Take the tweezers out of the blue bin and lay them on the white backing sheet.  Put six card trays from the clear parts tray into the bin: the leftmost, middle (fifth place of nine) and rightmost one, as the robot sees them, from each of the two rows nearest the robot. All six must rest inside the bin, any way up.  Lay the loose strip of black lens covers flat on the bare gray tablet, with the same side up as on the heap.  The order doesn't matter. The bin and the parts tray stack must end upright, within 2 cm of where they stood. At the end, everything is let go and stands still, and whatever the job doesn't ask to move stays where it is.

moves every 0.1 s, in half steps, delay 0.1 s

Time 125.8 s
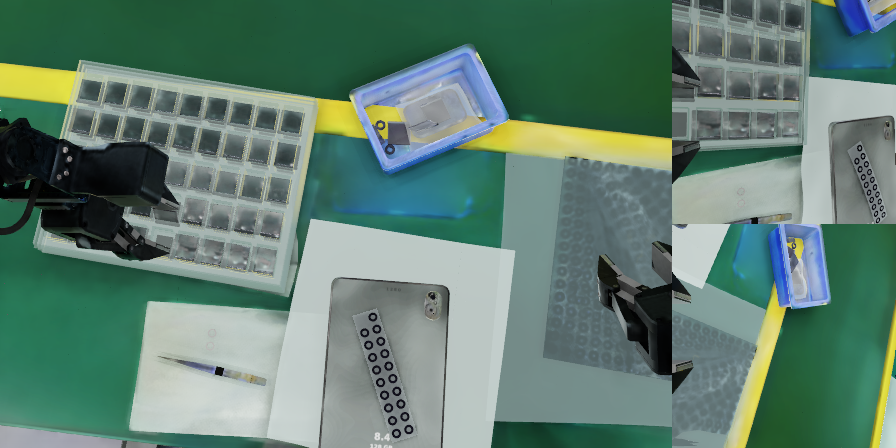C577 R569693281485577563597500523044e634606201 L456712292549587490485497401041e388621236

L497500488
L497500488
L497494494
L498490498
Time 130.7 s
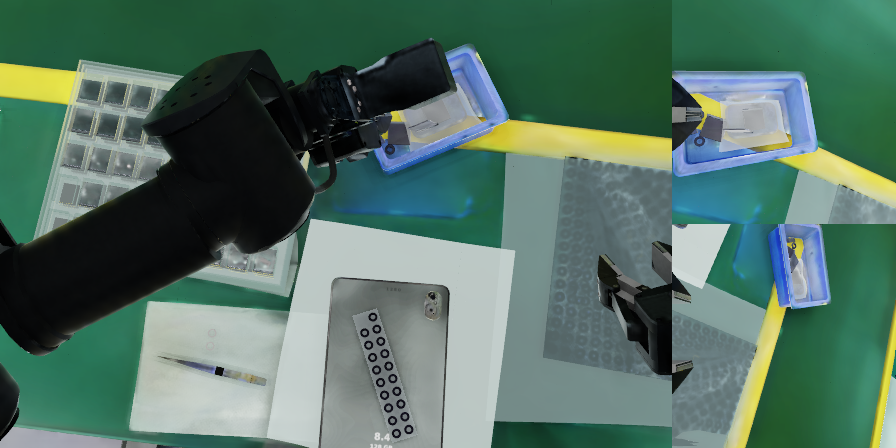C577 R569693281485577563597500523044e634606201 L516707324539585536534523409000e437647252

L569504530502490502500
L560504525
L536524519
L523544508
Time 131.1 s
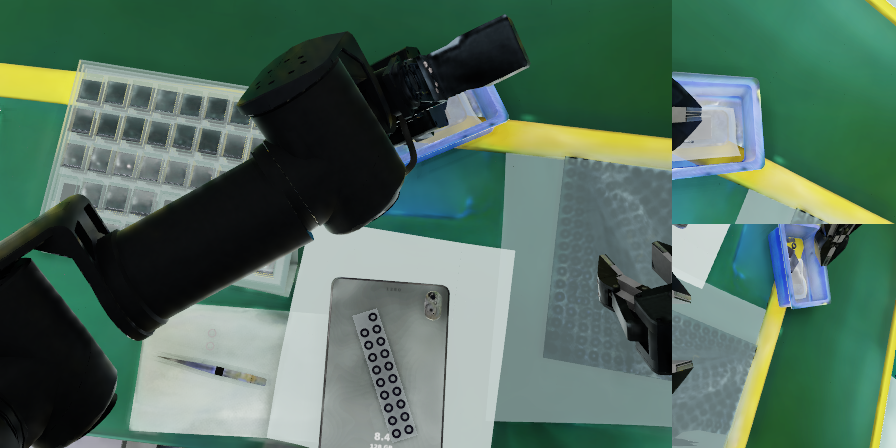C577 R569693281485577563597500523044e634606201 L527708329537584539538524411000e450647255

L504558500e509496505
L500558496e503496506
L492534501
L494514499
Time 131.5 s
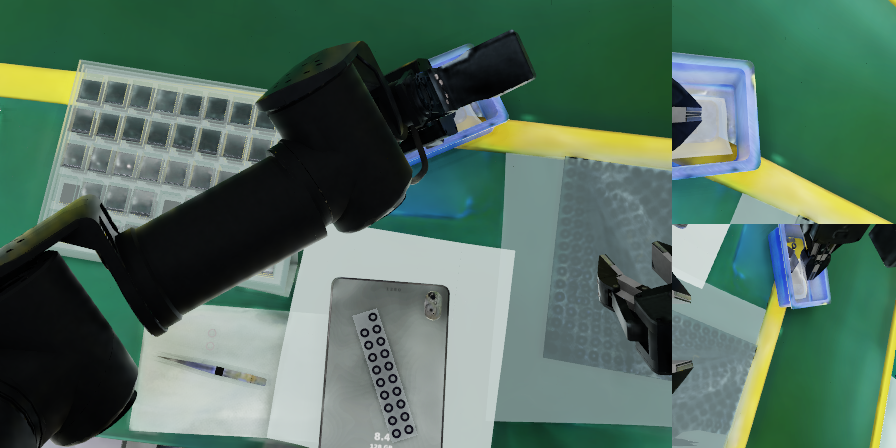C577 R569693281485577563597500523044e634606201 L529717330537584539538524411000e453646256

hold
hold
L500480498500500500540
L500456498500500500540
L479444492498504498532
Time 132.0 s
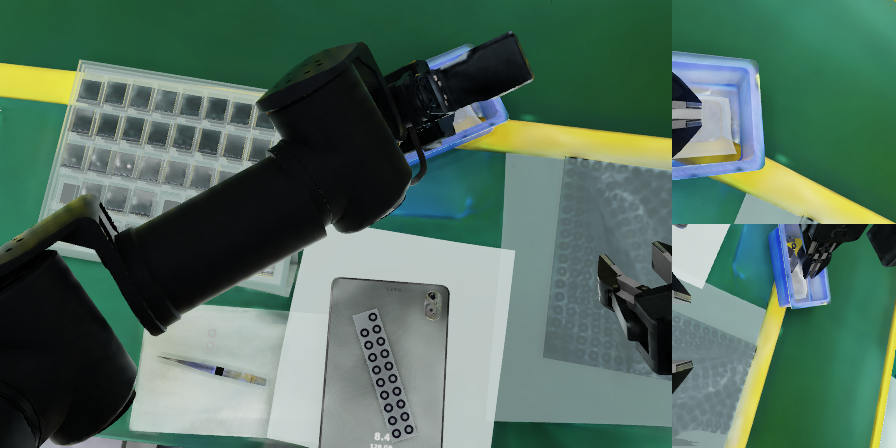C577 R569693281485577563597500523044e634606201 L529716329537585539538524411017e452646256

L458444484496508498513
L423468471494514501500
L408488458492520499500
L391506450490522501500e372478487
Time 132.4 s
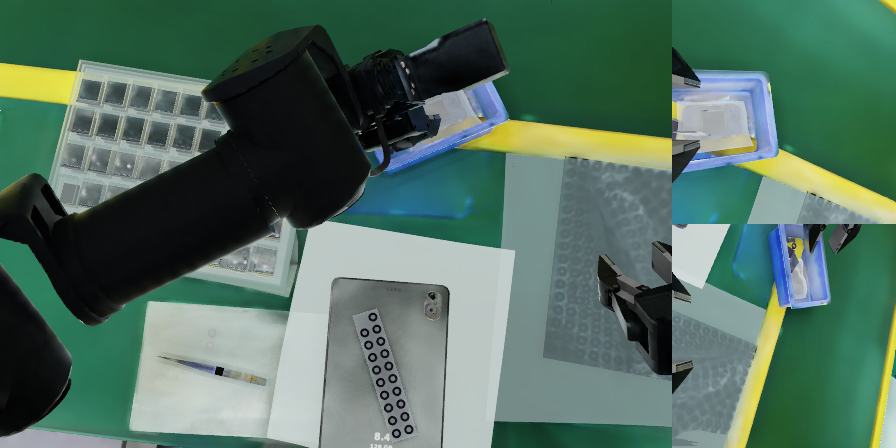C577 R569693281485577563597500523044e634606201 L520706325541585532531520407039e439644257

L393506447490522501500e378470481
L393504449490522501500
L393504449488522499500
L391506448488522501500
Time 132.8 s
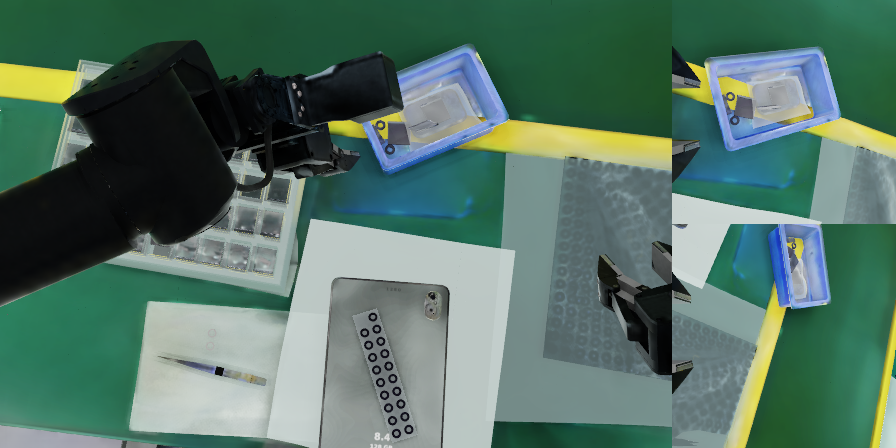C577 R569693281485577563597500523044e634606201 L500707315547586519516513402040e416638253

L391506450490520501500
L393506447488520501500
L391506446488522501500
L391504450490522501500
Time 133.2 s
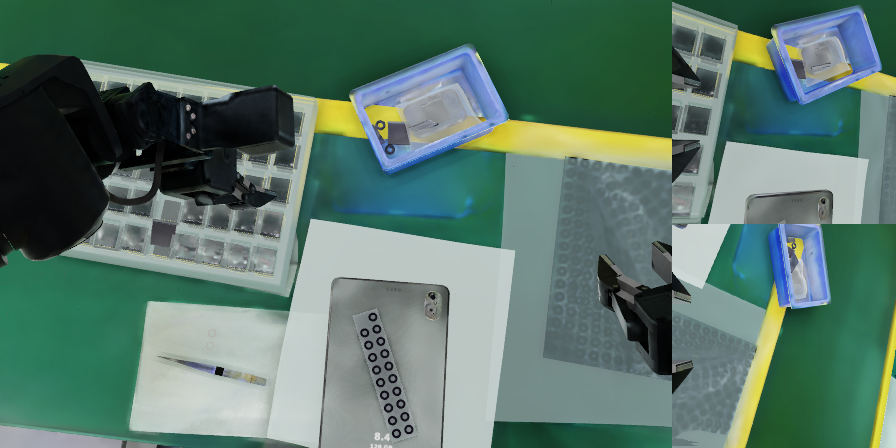C577 R569693281485577563597500523044e634606201 L478707304550587503498505400040e397628245

L391506448488520501500
L406516454488518501500
L418524461490516503500
L449538474494508503500
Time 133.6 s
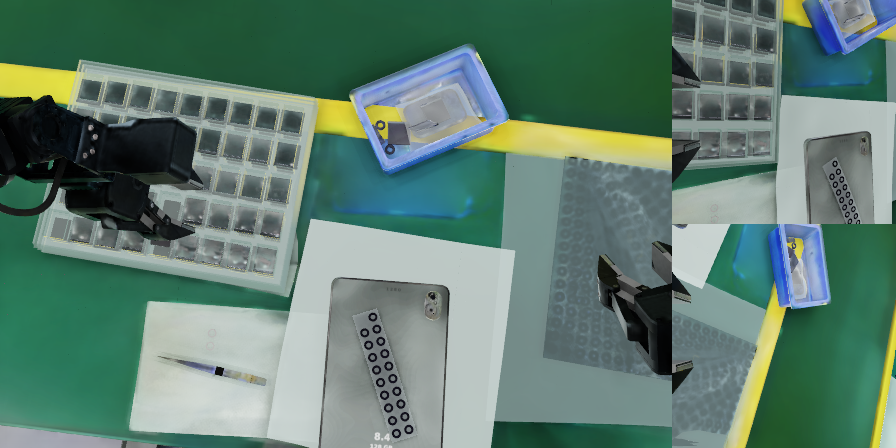C577 R569693281485577563597500523044e634606201 L460708295550586490483498401040e389621240

L471550487
L491534491e509522491
L497514492e505514491
hold
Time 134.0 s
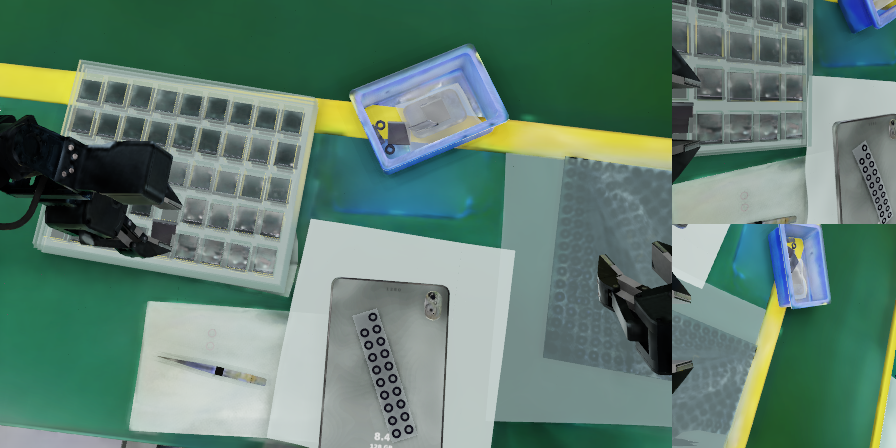C577 R569693281485577563597500523044e634606201 L456714294549587489483497402040e389621239

hold
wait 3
L500506498506500499500
L500510498514500497500
L497514494510500497500
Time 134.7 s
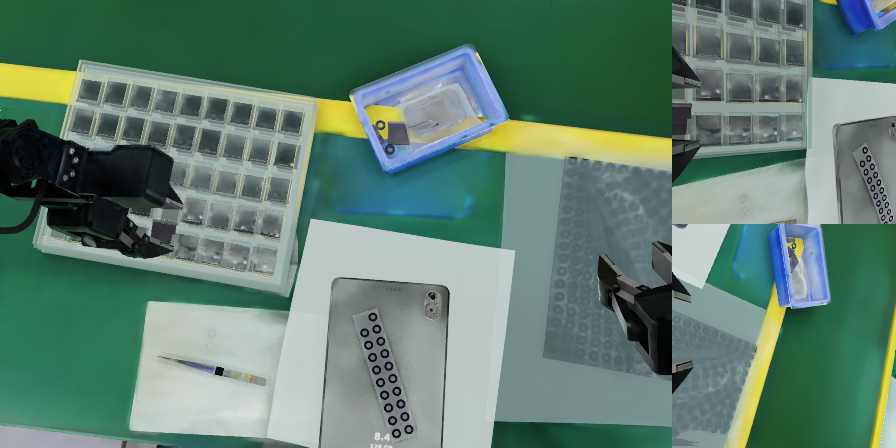C577 R569693281485577563597500523044e634606201 L457715294550586493483502401040e389622238

L495516494
L498516500
L500516500
L500510498
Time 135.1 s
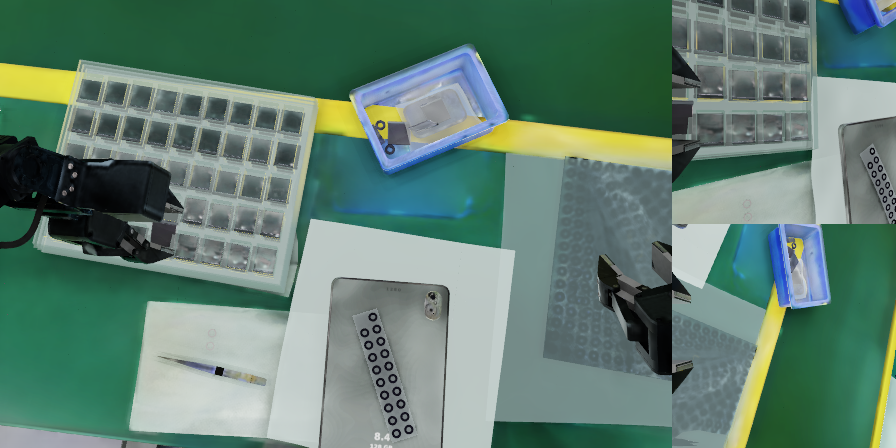C577 R569693281485577563597500523044e634606201 L456718293550586494483503401040e389623237

L500504498
L500504498
L500504498
L500504498
L500504498
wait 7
L498500498500500502481
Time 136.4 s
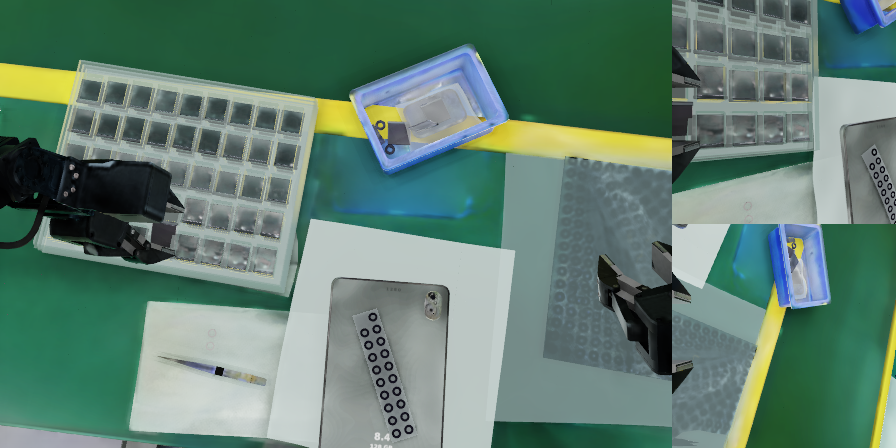C577 R569693281485577563597500523044e634606201 L456718293550586494483503402041e389623237

L498500498500500502481
L498500498500500500485
L496502500498500500495
L494502501
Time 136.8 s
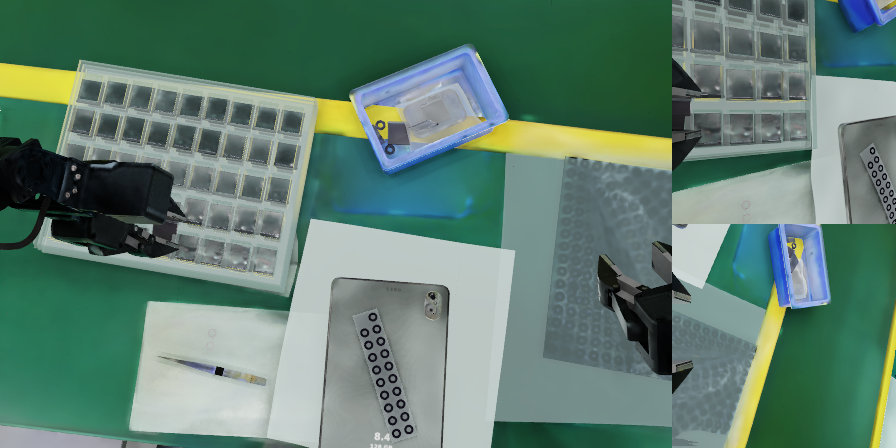C577 R569693281485577563597500523044e634606201 L457718293550586494483503402024e389623237

L494502501
L496502500
L496502500
L494502501
L494502501
L496502500
L496502500
L494502501
L494502501
L496502500
L496494500
L494484501
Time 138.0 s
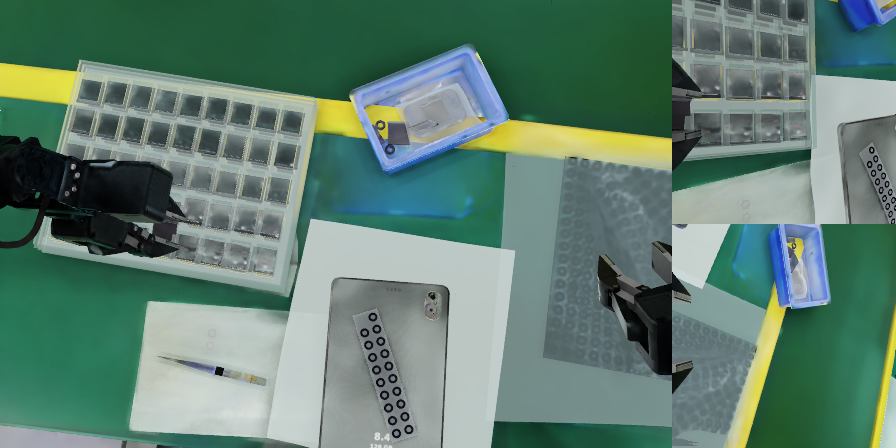C577 R569693281485577563597500523044e634606201 L457718293550586494483503402024e389623237

L494478501
L498472502
L498480504
L499490506
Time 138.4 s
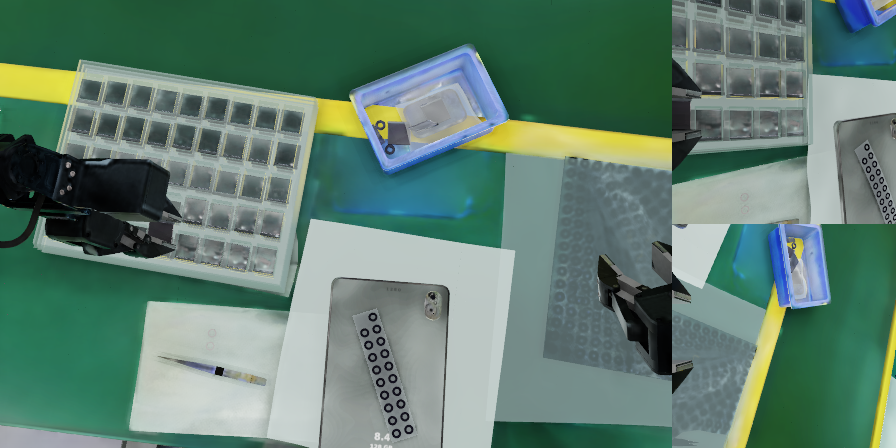C577 R569693281485577563597500523044e634606201 L456715292550586493483502402024e388621237

L498494504
L498494504
L498494504
L498496504
L500496504
hold
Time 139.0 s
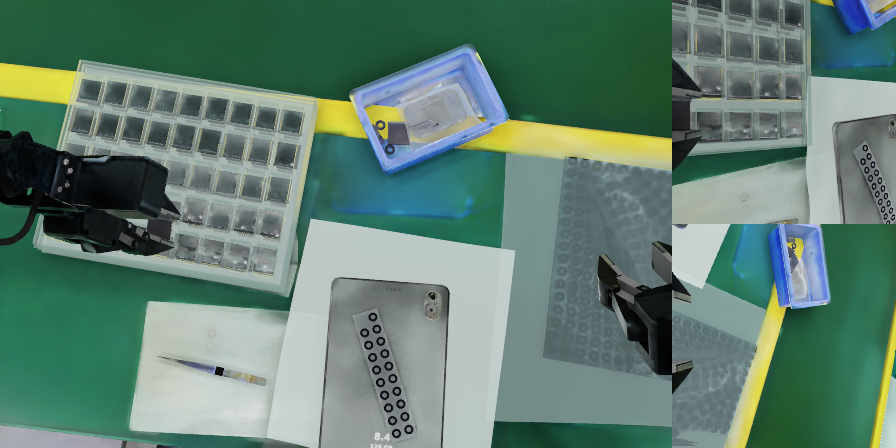C577 R569693281485577563597500523044e634606201 L456714293550586493483502402024e387620237

hold
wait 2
L500480500502498500500
L500460500502496500500
L530464515506488501500
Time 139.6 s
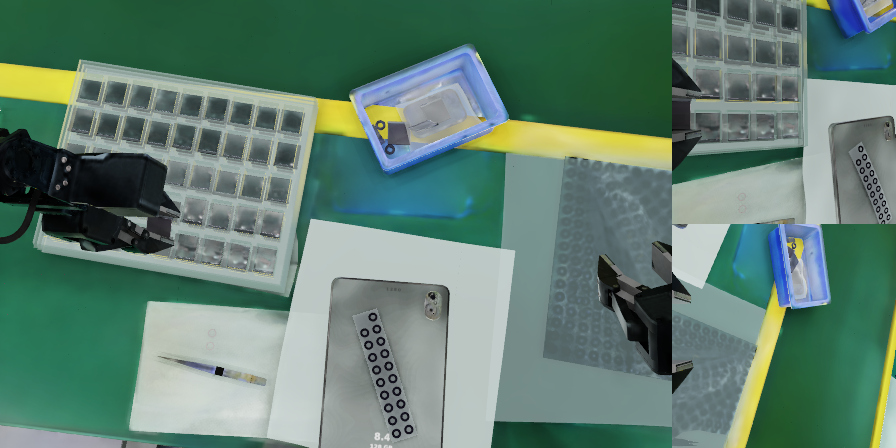C577 R569693281485577563597500523044e634606201 L456710293550586495484503401024e388620237

L561478531508482501500
L596488540508480499500
L605492549508478499500
L613494550510480497500
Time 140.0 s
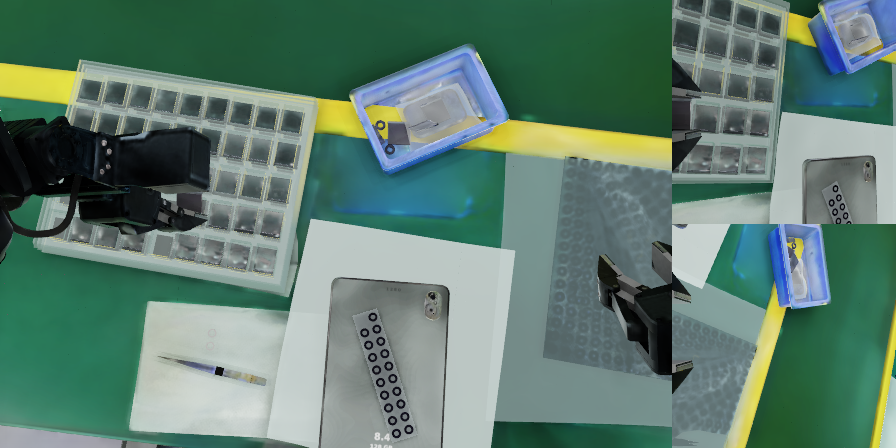C577 R569693281485577563597500523044e634606201 L470708301548588507500508400024e393625240

L611496550510480499500
L609498546510478499500
L609496546510478499500e595564528
L607498547508478499500
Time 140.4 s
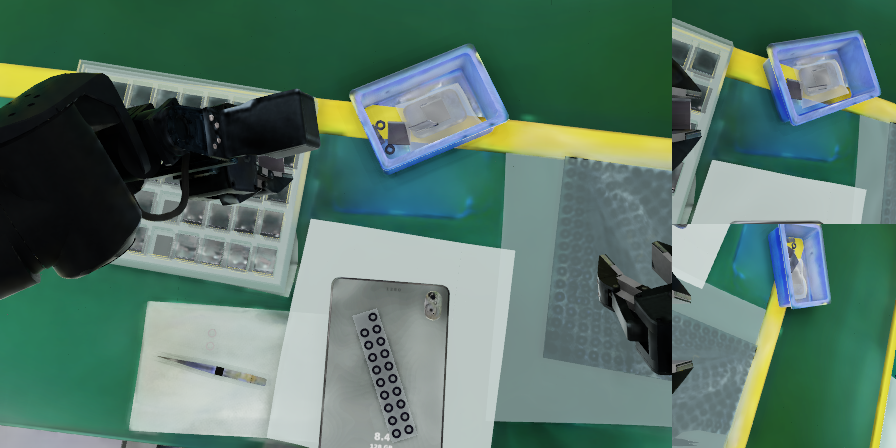C577 R569693281485577563597500523044e634606201 L490708311545587521515516402024e409637247

L611498548508478497500
L607498549508478499500
L607498549508478499500
L600498543508480499500
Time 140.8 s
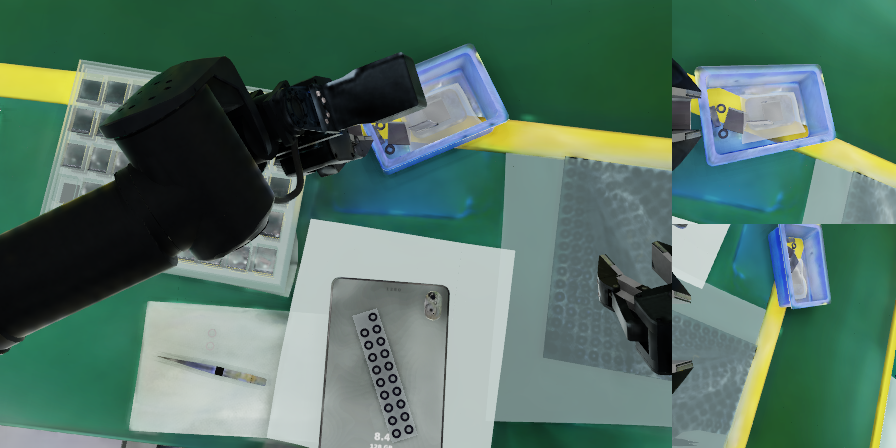C577 R569693281485577563597500523044e634606201 L508708320541585532529520407024e427645251

L590498540506482501500
L573500534504490502500
L563502528
L538524519
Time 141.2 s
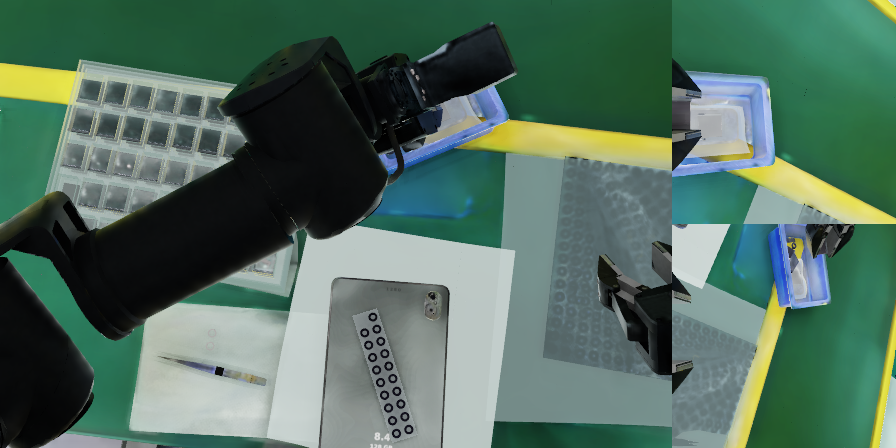C577 R569693281485577563597500523044e634606201 L526708328537584539538524411024e447646255

L525542510
L508554501
L504556498
L500536496e502496504
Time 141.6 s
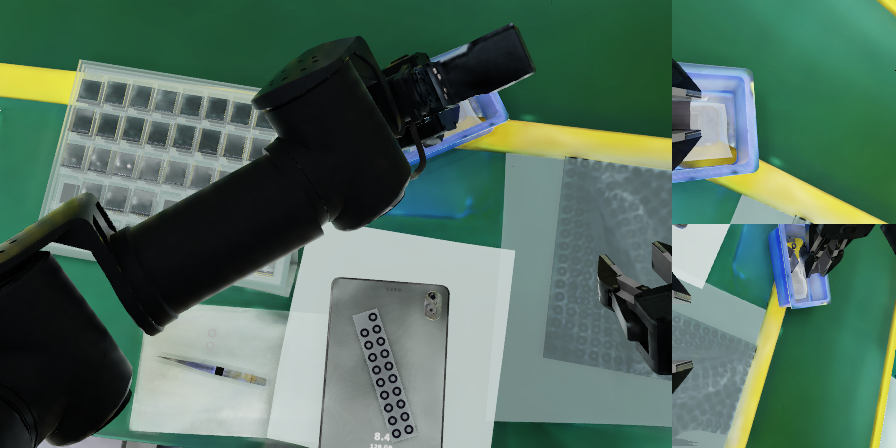C577 R569693281485577563597500523044e634606201 L529716330538584540538525411024e453646256

L501516494e499494506
hold
hold
hold
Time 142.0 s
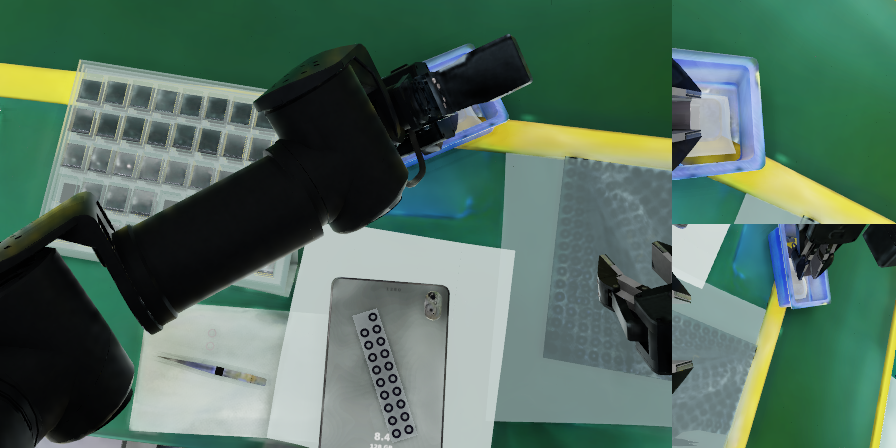C577 R569693281485577563597500523044e634606201 L529718330538584539538524411024e453645256

hold
hold
hold
L500500500500500500516
L500500500500500500516
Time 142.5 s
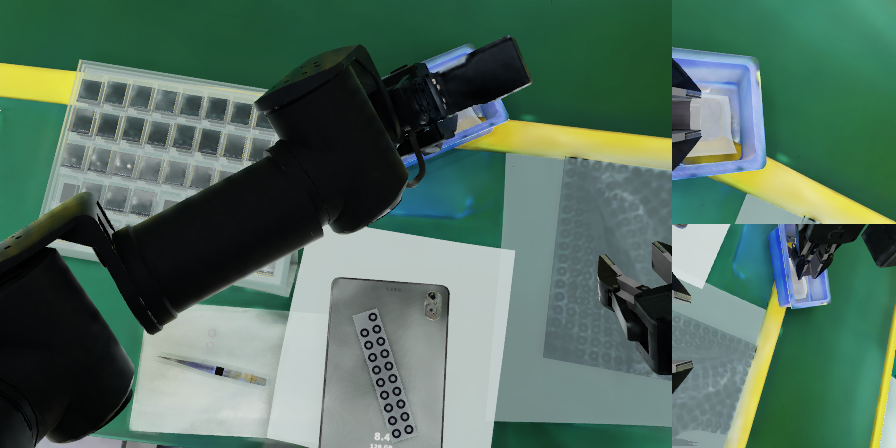C577 R569693281485577563597500523044e634606201 L529718330537584539538524411026e453645256

L500500500500500500513
hold
hold
hold
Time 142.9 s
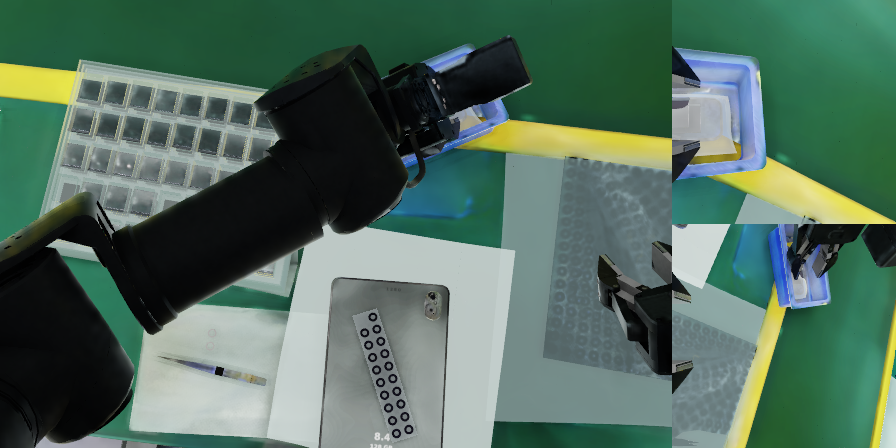C577 R569693281485577563597500523044e634606201 L529718330537584539538524411040e453645256

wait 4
L500478500
L500456500
L489442489498504498500
L476440476496508496500
L448464453492516499500
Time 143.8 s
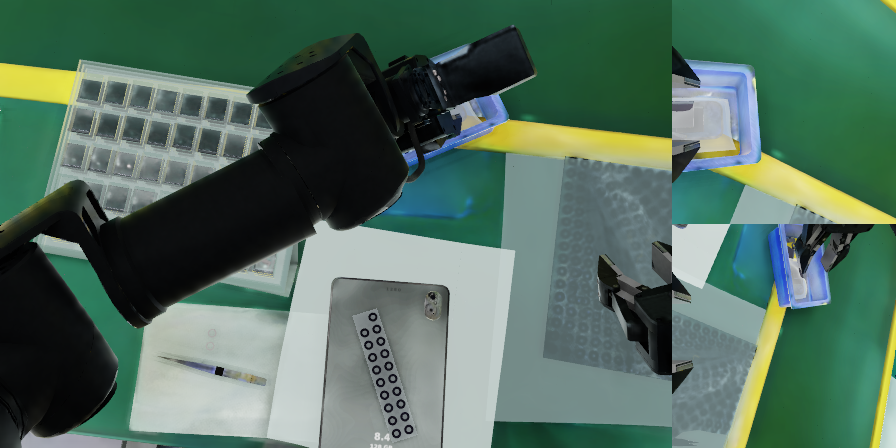C577 R569693281485577563597500523044e634606201 L528710328538585537537523410040e448645257

L432486432490524499500e391488494
L419504421488526499500e384484486
L421502421488528499500
L422502419486526499500
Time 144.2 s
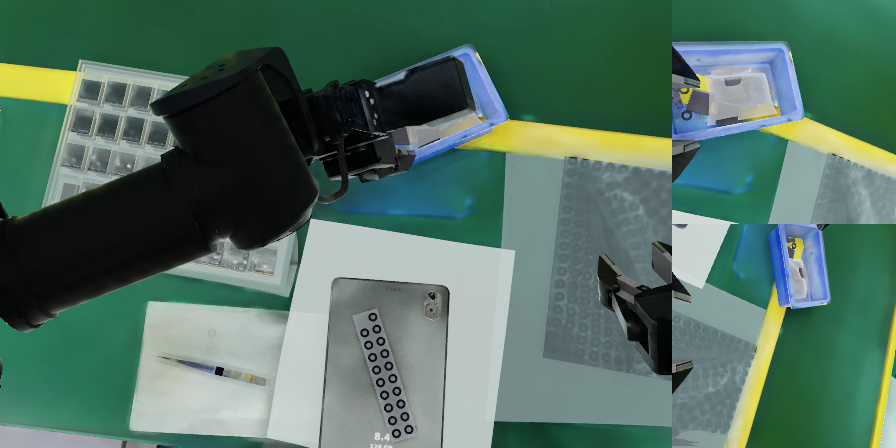C577 R569693281485577563597500523044e634606201 L513707313546586522519514403040e426641255

L420504419486526499500
L420504419488526499500
L418504419488526501500
L420502419486526499500
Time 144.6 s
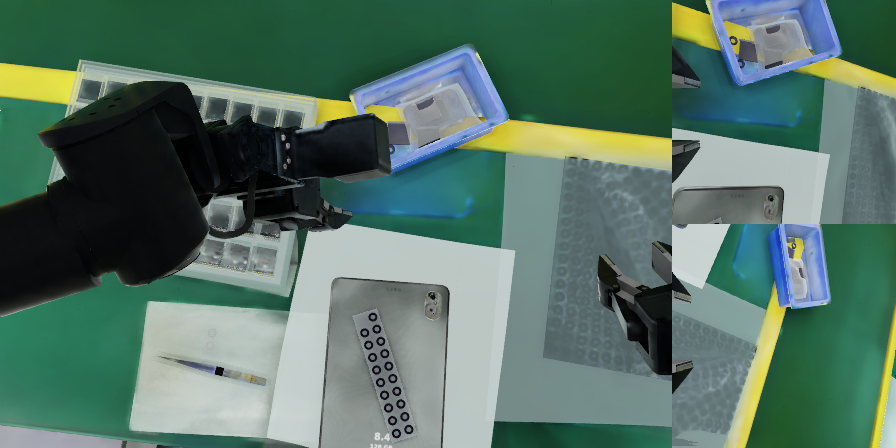C577 R569693281485577563597500523044e634606201 L498707297549587505501506400040e407634250

L420502419486526499500
L432514432488522501500
L447524445490518501500
L469538467494510501500
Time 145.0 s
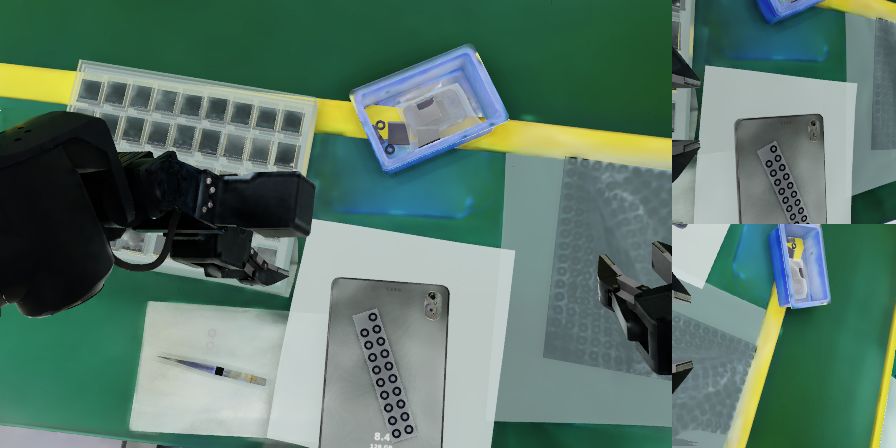C577 R569693281485577563597500523044e634606201 L486708285549587492486499401040e397628245

L482548484
L495532492
L501512494
Le501508492
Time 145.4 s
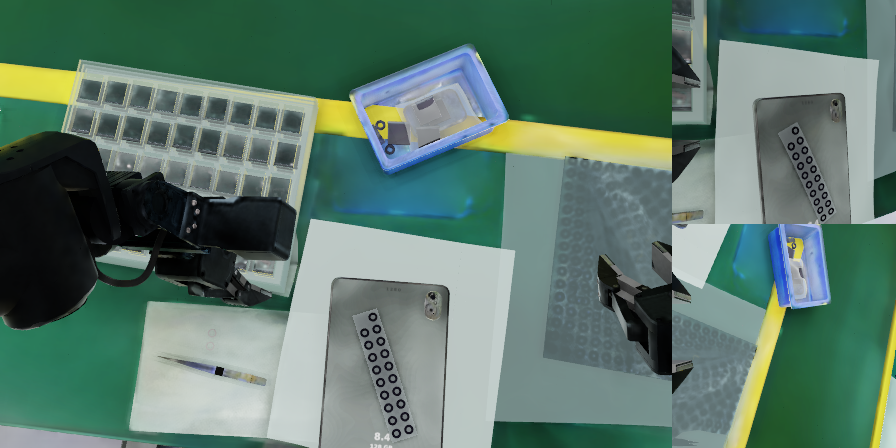C577 R569693281485577563597500523044e634606201 L482715282549587489483497402040e396628243

hold
L504500498
hold
Le506522475
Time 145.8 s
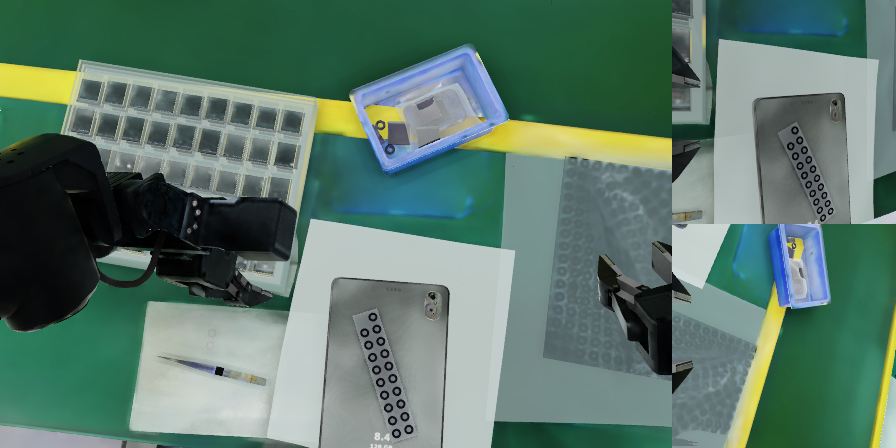C577 R569693281485577563597500523044e634606201 L483715282549587489483497402040e396629241

Le512540455
L501502494e517550442
L498502496e523550440
L496500498e528552435
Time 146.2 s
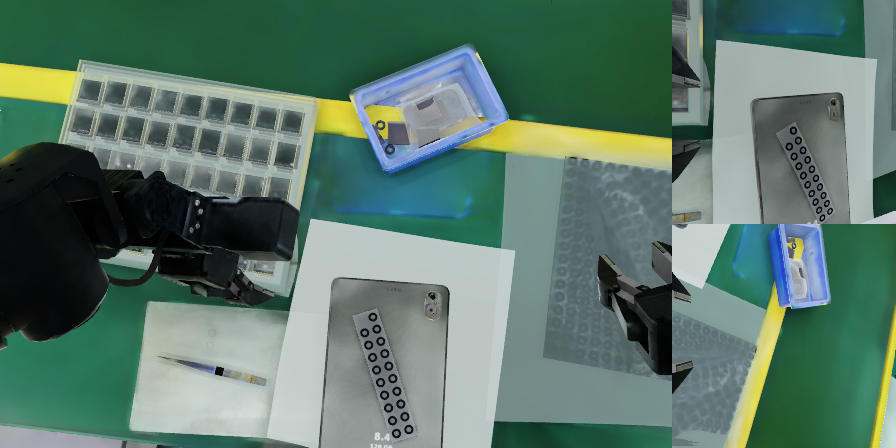C577 R569693281485577563597500523044e634606201 L483714282549586488482497402040e398635236

L492502499e534554431
L488506499e540554428
L484506497e545554426
L484506497e552552427
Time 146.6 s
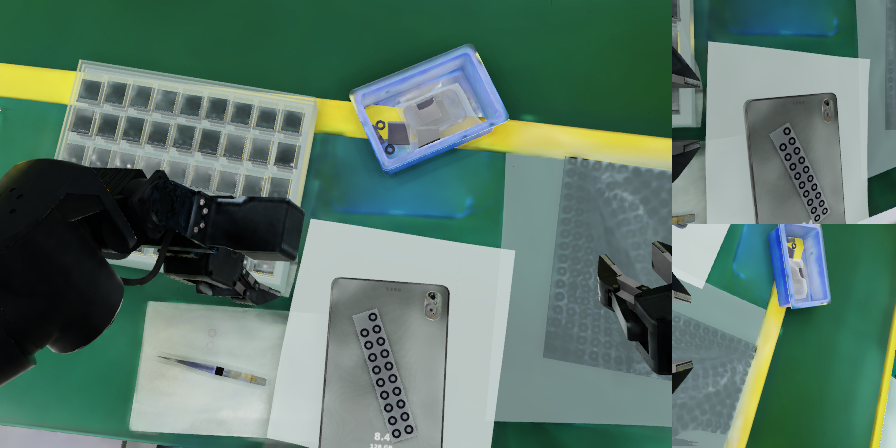C577 R569693281485577563597500523044e634606201 L485714282550586489481498402040e405644226

L484506495e558548429
L484506495e555542437
L484506495
L486506495
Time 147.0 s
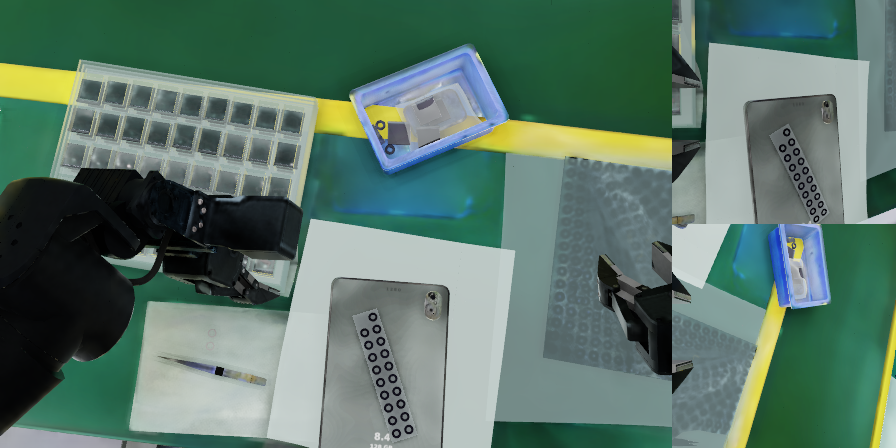C577 R569693281485577563597500523044e634606201 L484714282550586489483497402040e411650218

L488506497
L494504497
L496502498
hold
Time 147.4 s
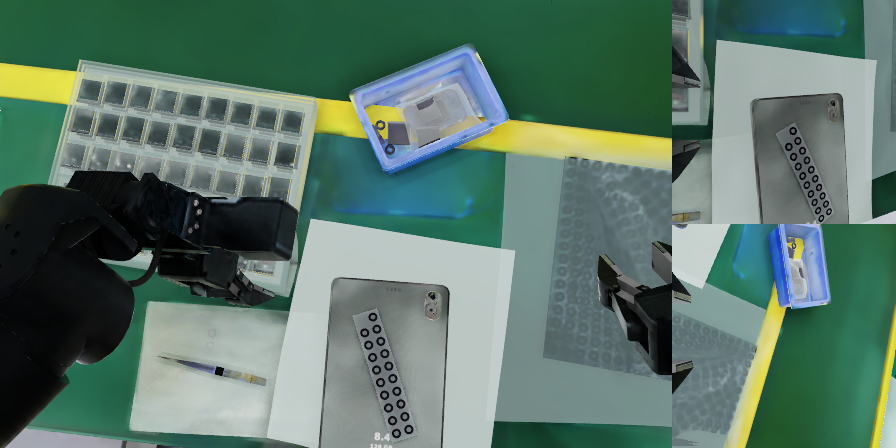C577 R569693281485577563597500523044e634606201 L483715282549586489483497402040e413651216

hold
hold
hold
hold
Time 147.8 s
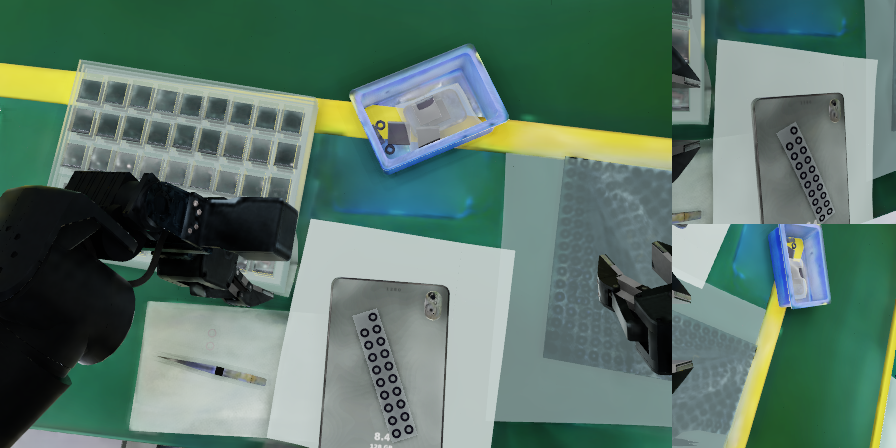C577 R569693281485577563597500523044e634606201 L483715282549587489483497402040e414651215

L498510502
L496520502500502500500
L496520502
L500516502
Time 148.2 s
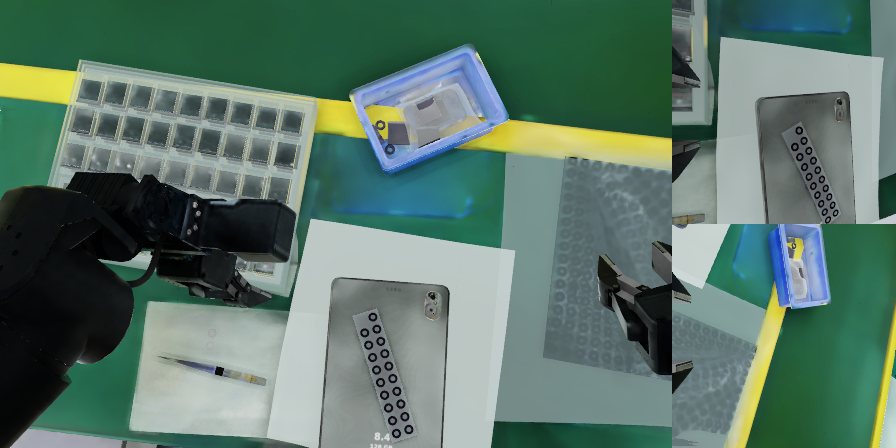C577 R569693281485577563597500523044e634606201 L482717282549587488482497402040e414652216

L499508494
L497506486
L496506480
L494506478
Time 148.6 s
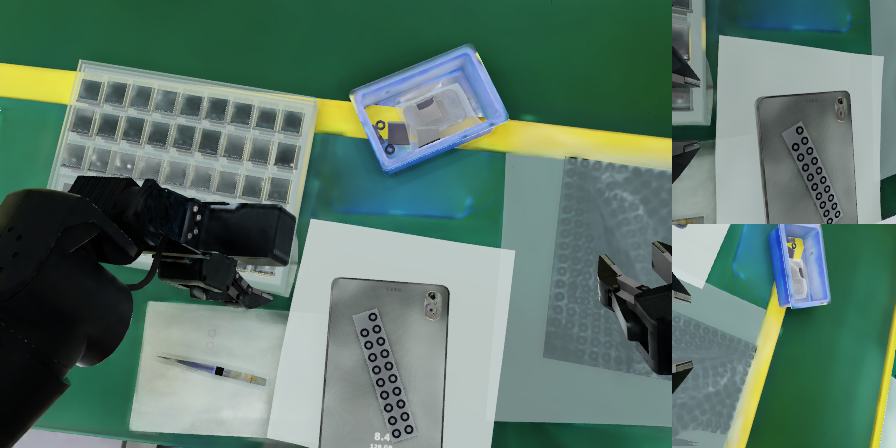C577 R569693281485577563597500523044e634606201 L483718281549586489482498402041e414651215

L493498487
L493490493
L497494506
L502498522
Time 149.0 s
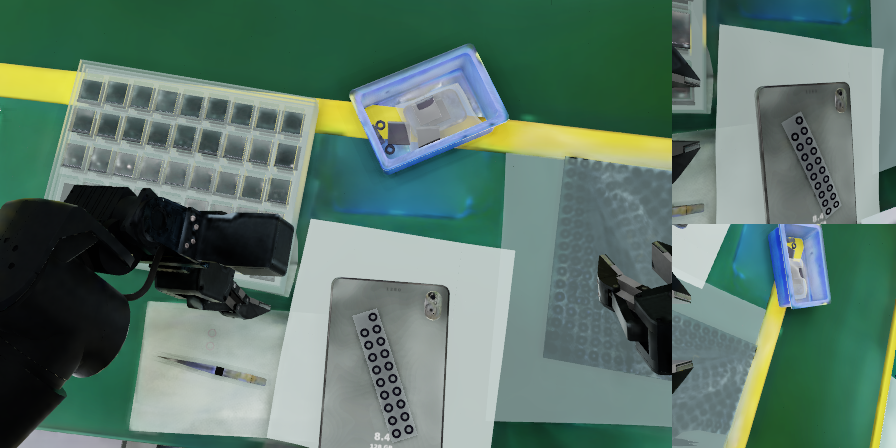C577 R569693281485577563597500523044e634606201 L482717279549586488482496402041e413651214

L504500526
L506500520
L505502514
L505504510
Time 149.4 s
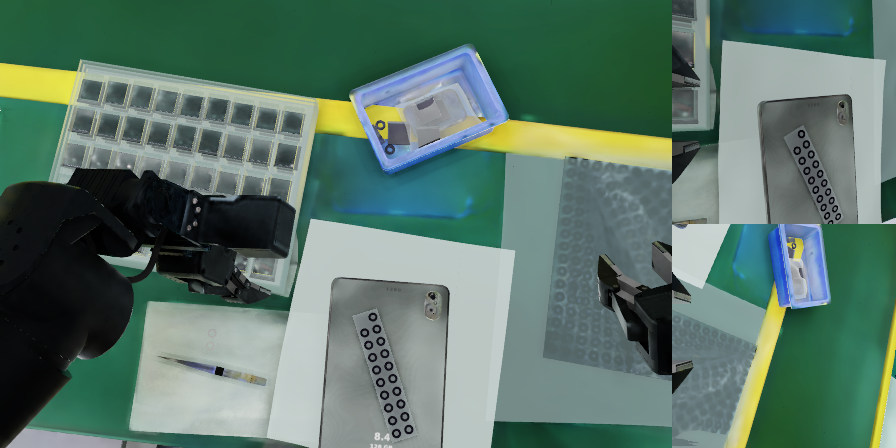C577 R569693281485577563597500523044e634606201 L482718283548587488482496402041e414652217

L505506506
L504506502
L502506498
L499504494
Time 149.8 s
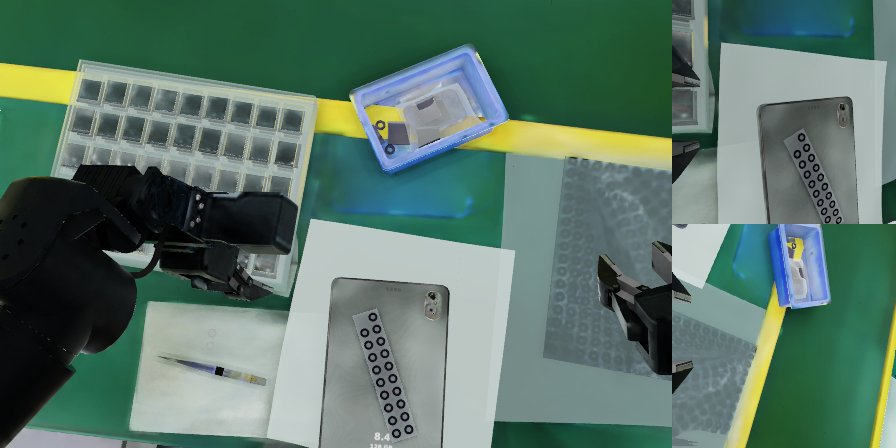C577 R569693281485577563597500523044e634606201 L483718284549587488482497402041e415652217

L497504490
L495506486
L493508489
L491508489
